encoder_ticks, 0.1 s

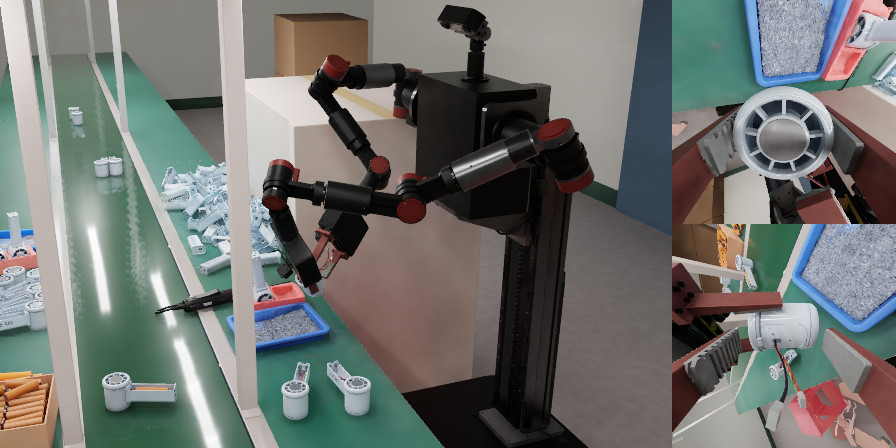R joints 4 113 -37 -93 -145 -62 22, 414 55 198, 65 36 -66, -52 -43 -74, 69. L joints -149 -116 93 -38 -23 108 -34, 453 77 178, -36 -42 -83, 15 -91 39, 56. Camera 943 1615 903, -32 -88 -34, -94 34 0
2090,3335,1622,995,396,1343,2294,69,356,733,3107,1617,1786,3278,1660,56

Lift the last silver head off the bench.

2088,3336,1621,1002,397,1348,2291,70,356,733,3107,1617,1786,3278,1660,15
